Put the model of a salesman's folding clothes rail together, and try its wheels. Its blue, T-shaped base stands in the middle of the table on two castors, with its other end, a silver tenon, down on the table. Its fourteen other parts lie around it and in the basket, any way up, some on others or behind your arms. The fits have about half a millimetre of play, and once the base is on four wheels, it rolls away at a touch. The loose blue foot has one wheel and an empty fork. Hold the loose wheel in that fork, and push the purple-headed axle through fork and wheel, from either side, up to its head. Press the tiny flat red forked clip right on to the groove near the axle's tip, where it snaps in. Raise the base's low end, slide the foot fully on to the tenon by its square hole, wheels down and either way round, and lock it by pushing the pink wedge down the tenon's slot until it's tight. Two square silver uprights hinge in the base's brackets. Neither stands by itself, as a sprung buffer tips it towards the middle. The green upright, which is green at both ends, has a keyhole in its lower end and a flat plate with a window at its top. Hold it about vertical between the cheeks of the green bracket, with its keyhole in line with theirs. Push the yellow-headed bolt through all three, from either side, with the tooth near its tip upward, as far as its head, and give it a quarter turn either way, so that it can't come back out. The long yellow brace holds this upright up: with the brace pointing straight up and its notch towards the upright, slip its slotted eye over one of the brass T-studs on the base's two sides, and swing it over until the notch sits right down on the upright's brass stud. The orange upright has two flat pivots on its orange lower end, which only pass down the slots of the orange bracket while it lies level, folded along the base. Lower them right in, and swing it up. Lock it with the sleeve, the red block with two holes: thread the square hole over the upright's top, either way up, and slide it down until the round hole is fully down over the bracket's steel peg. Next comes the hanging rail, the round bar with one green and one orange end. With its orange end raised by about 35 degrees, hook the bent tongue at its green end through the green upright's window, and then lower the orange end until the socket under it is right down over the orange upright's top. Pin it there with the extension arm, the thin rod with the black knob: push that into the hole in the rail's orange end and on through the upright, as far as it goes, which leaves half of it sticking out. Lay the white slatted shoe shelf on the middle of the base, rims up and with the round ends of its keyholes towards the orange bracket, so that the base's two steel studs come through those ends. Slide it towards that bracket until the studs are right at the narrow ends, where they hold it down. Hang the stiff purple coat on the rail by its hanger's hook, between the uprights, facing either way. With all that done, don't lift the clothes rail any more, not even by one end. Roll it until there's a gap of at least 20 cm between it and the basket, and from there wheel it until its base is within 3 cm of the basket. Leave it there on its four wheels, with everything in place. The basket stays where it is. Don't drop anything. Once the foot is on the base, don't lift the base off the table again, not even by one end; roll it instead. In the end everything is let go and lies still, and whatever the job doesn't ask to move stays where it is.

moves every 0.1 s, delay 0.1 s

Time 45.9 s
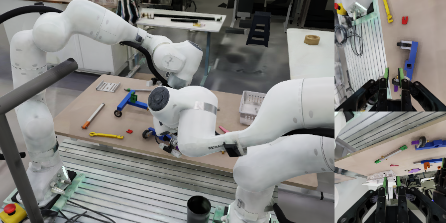C534 R531666461538574555419498558021e615597379 L493684499460591487543531585022e410581487

R514480489499502501500 L490501507508502505500
R519471484 L488501507509503506500
R513480487e523518503 L494500503506502503500
R513484490500501502500e519515505 L493502506506502503500
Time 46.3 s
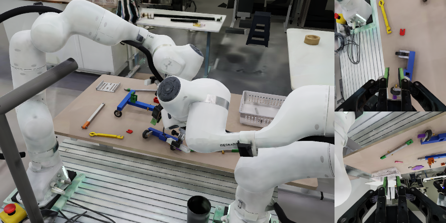C534 R538658456538575554420498560021e624605377 L488684502453588498544525586022e409581486

R516480491499502503500 L489503507508503504500
R522471487499502503500 L487503506510503505500
R515480490 L494501503506502503500
R516487494499502502500 L488504508508503505500
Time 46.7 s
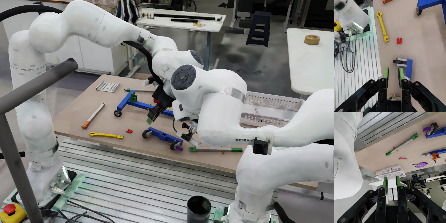C534 R546650451537577552422496562021e631613378 L483685504448585510545518587022e409581485

R522485497498504503500 L481509513512504507500
R519485498499503503500 L487509506509503505500
R520488501499503504500 L489511505507502503500
R525492505499505504500 L485513512509503505500
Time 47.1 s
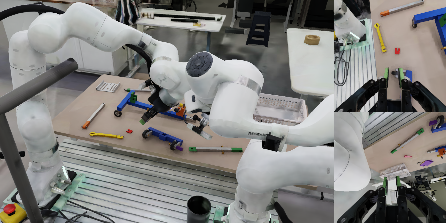C534 R554645449537580547425495566021e636620377 L476687508441578523548511587022e410581484

R533490509497506506500 L478521513510504507500
R533493510498506506500 L481524509509504505500
R531497515497507506500 L483522511509503504500
R530499518497507506500e507514501 L483521511509503504500
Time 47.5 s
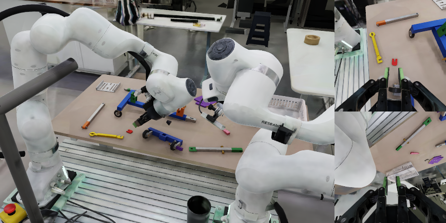C534 R566643453535585540433493574021e639628375 L467694513436568536551503586022e411582484

R528499521497507506500e506511503 L493513505504502502500
R525499523498506505500 L501506500
R521500528498506505500 L504499500
R520500530499505505500 L502500498
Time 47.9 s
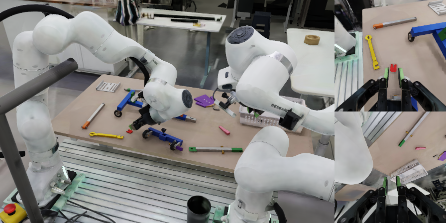C534 R578644461532589532442492581021e640632376 L463698516435564541553500585022e413582485

R515501533499504504500 L502502498
R510501534499504503500 L502502498
R506501536499503502500 L502502498
R504501537499503502500e491472507 L501501499
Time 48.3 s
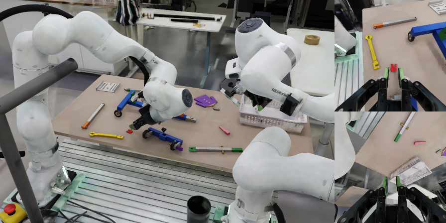C534 R583646474529592528447491585021e639627377 L464698516435564541553500585022e413582485

R503501536500502502500e490473508
R503501537500502502500
R503501536500502502500
R503501537500502502500
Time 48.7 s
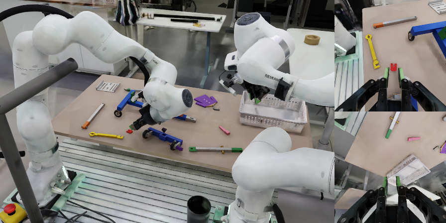C534 R585648488527593525451491587021e636617381 L464698515435564541553500585022e413582485

R502501537500502502500
R501502537500502502500
R501500523e491482511 Le501500495
R501499520500501500500e491484509 Le501500494
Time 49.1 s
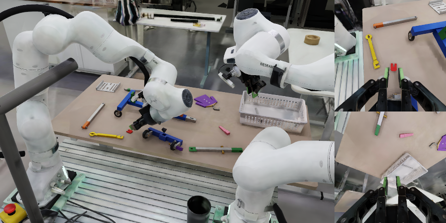C534 R585650502525594523453491588021e633607389 L464699515435564540553500585022e413582484

R502498519500502501500
R502499523
R501498516
R500498512
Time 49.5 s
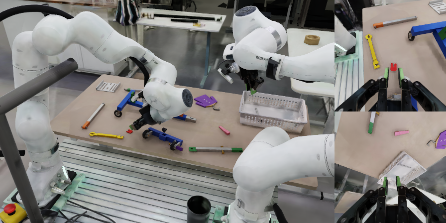C534 R586650509525595521455492589021e630601393 L464699516435564540553500585022e413582483

R501499512
R501499514501501501500
R500498512
R500497510
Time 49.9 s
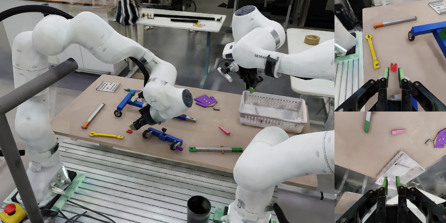C534 R586651513524595521456491589021e629600396 L464699515435564540553500585022e413582483

R500498509
R501499510
R501498509500501500500
R500497507
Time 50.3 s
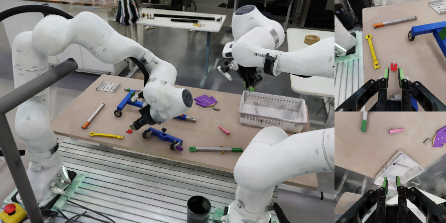C534 R586651515524595521457491590021e629598397 L464699515435564541553500585022e413582483

R499496504
R499497502
R500498501
R500498501
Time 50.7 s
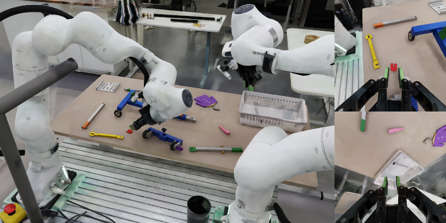C534 R586651517525595520457492590021e628597399 L464699515435564541553500585022e413582483

R500497501
R500498501
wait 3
L496507502501500500508
L493513505501500500508
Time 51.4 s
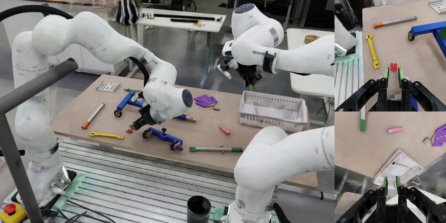C534 R586651517524595521457491590021e628597399 L464699515435564541553500585023e413582483

L492516506500500500505
L495512505
L496507505
L496505504
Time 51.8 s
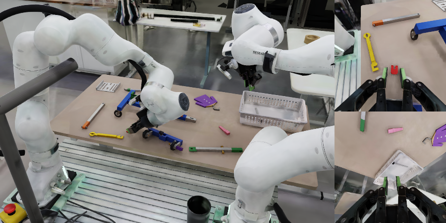C534 R586651517524595521457491590021e628597399 L461704517435564540553501585029e414583484

L496505505
L496505505
L496505505
L496505504
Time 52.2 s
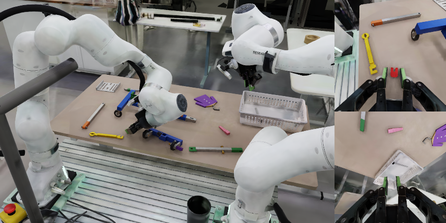C534 R586651517524595521457491590021e628597399 L459706518435564540553501585029e413583484

L498503503
hold
hold
hold
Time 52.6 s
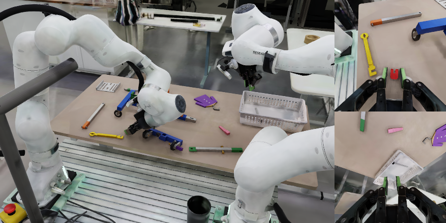C534 R586651517524595521457491590021e628597399 L458707519435564540553500585029e413583485

hold
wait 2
L500501500501501500500
hold
L500503500
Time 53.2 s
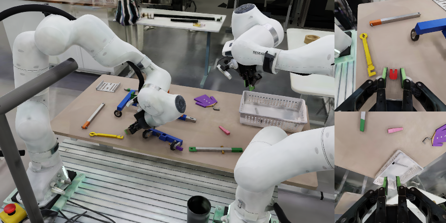C534 R586651517524595521457491590021e628597399 L458707519435564541553500585029e413583485

L501503500
L501503501
L501503501
L500502501
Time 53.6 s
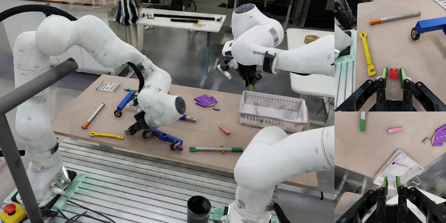C534 R586651517524595521457491590021e628597399 L458708519435564541553500585029e414583485

hold
hold
hold
L500500500500500500471
L500500500500500500471
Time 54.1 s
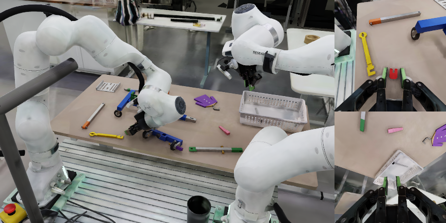C534 R586651517524595521457491590021e628597399 L458708519435564541553500585028e414583485

L500501500500500499474
L500501500500500499481
L500501500500500500481
L500501500500500500481
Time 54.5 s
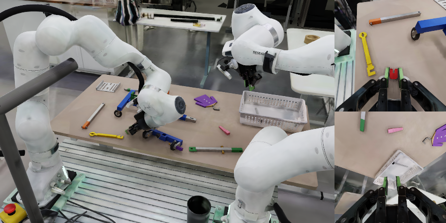C534 R586651517524595521457491590021e628597399 L458708519435564541553499585019e414583485

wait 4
R489505497498495502500 L502489499499500499490
R478510494496490503500 L504476498498500498490
R471514492495489503500 L511467492495500492490
R472514493495489503500 L516468487492500487490
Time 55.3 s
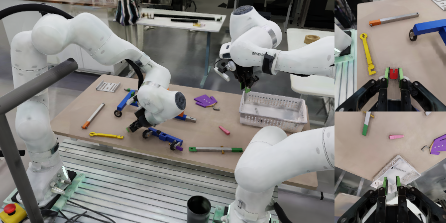C534 R581653515520596520449493586021e630598400 L460703519438567540553499585019e410581484

R482509495497492503500 L512482489493500490490
R481509495496492503500 L511485490493500491490
R475512492495489503500e500498509 L518484487491499488490
R467516491494487503500 L521478485489499484490
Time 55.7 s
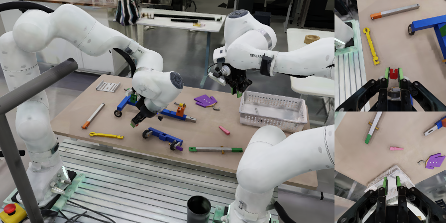C534 R571658512514598517437496577021e632599404 L467695514450581532553499585019e399577480

R469516493494487503500 L515480487489500484490
R471514493494488504500 L514493488490500484490
R470514492494488503500 L515497488490500484490
R470515492494487503500 L514497489489500484490
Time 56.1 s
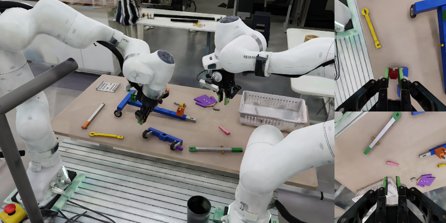C534 R559664509507599511423498564021e632598411 L476689509472594519552498585019e387575476

R469515492494487503500 L513498489489500484490
R470515493494488504500 L512500489489500484490
R470515492494488503500e490491520 L513500488489500484490
R470515493494488503500e487489521 L514499488489500484490
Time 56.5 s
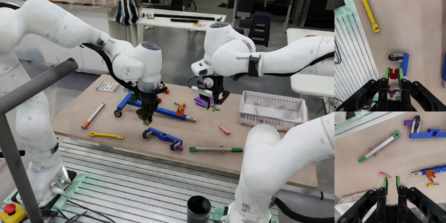C534 R546671505500600503412499547021e631597419 L482688505495600504552499586019e379574475

R470514493494488503500 L514499488490500484490
R469514492494487503500 L515501487490501484490
R470514493494487503500 L515502486489501484490
R471514494494489503500 L517504486489500484490
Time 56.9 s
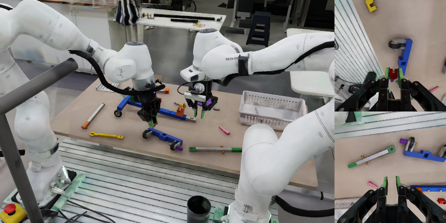C534 R533677501496600495404498529021e627594428 L489688501518598490551499586019e374575476

R473512494494490503500 L519505486489500484490
R485506497497494501500 L522508483489501483490
R496501500 L524511484489501483490
R502499502 L515508489494500490490
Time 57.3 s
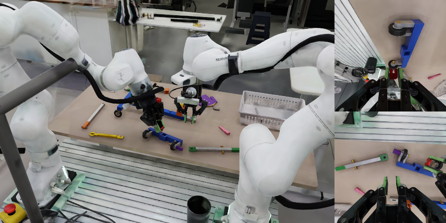C534 R525681499494599488402497517021e623592436 L497691496541588476551500586019e375575480

L513507491495500492490
L513504491494500492490
L514509491494501491490
L511507493497501494490
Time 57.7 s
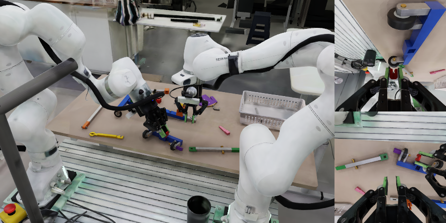C534 R525681499494599489402497518021e623592436 L501695493551580469551501586019e381575483

L508503496498500496490
L502505497
L502507497
L503506497
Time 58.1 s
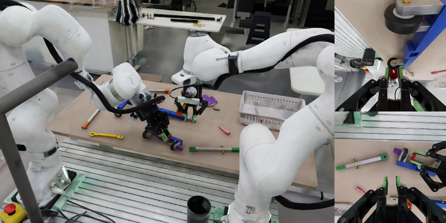C534 R525681499495599489402497518021e623592436 L503698492554578468551501586019e386575483

L504504497
L503505497499501498490
L502503497
L502501497
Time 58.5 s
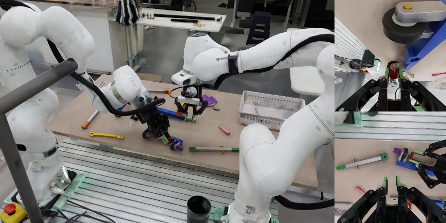C534 R525681499495599489402497518021e623592436 L504701492554577468551500586019e389575483

L503498497
L503497497
L502498497
L502498497
L501499499
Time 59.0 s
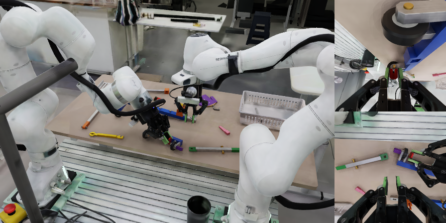C534 R525681499495599489402497518021e623592436 L504701491555577467551500586019e389575483

hold
hold
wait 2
L501501500500501500490
L502503501500502500490
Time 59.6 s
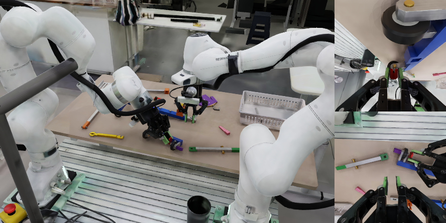C534 R525681499495599489402497518021e623592436 L504701491555577467552500586019e390576483

L502504502
L501504501
L500503500
L499504500
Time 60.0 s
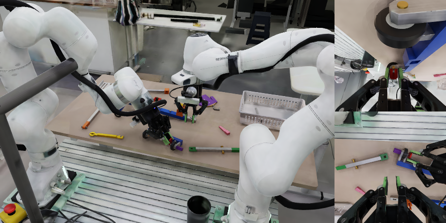C534 R525681499495599489402497518021e623592436 L505702491554577466553500585019e392576483

L499505500
L500504500
L501503500
L500504500
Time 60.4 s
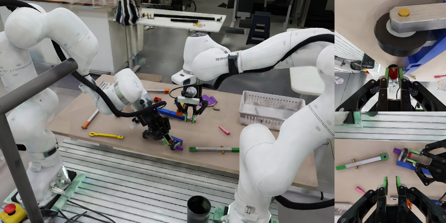C534 R525681499495599489402497518021e623592436 L505704491554577466553500585019e393576483

L500504500
L500505500
L500503500
hold
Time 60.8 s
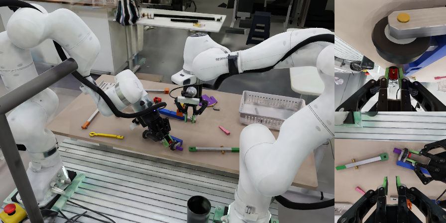C534 R525681499495599489402497518021e623592436 L505706491554577466553500585019e394576483

hold
hold
R500500500500500500522 L500500500500501500514
R500500500500500500522 L500499500500501500514
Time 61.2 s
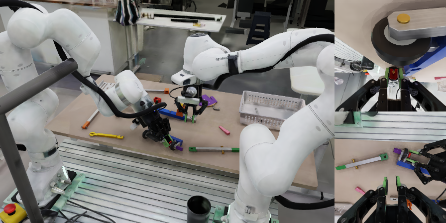C534 R525681499495599489402497518022e623592436 L505706491554577466553500585019e394576482

R500500500500500500520 L500500500499500500514
R500500500500500500511 L500500501499500500513
R497501501499506499500 L492490505500500500505
R495502501499513499500 L485480510
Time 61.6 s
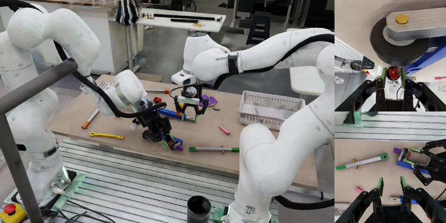C534 R525681499495599488402497520043e622592436 L504705492554576465553501585033e393576483

R493502503500514498500 L478473515500500501500
R494502502500513498500 L475476517501500502500
R495502502500512498500 L477481518501500503500
R495502502500512499500 L478480517501500503500
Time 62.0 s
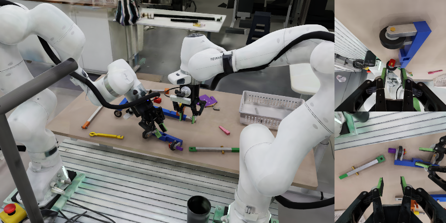C534 R523682500495599488408500538043e618589436 L496696498554578467553500585033e378575485

R495502501500513499500 L477480518501501503500
R496502502500513499500 L476480519502501503500
R497501501500507499500 L485488511
R497501501500507499500 L485487511
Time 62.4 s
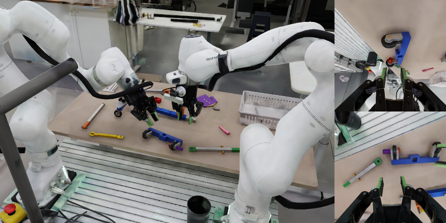C534 R521683501495599489416502554043e614586435 L488688506551580468553500585033e365576483

R496501502500511499500 L483485514501500502500
R495502503500512498500 L476478521501500503500
R497502501500507499500 L483485511
R497501501500508499500 L486488511501500502500
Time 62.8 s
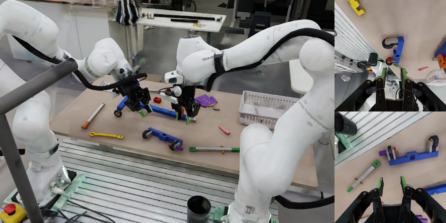C534 R519683501496599489424504565043e611584435 L480681513549581469553501585033e356578479

R496501501500512499500e489494495 L484486515502500503500
R495502502500512498500e485492495 L476478521502500503500
R496502502500507499500 L483484511
R497501502500507499500 L486488510501500502500e494502487
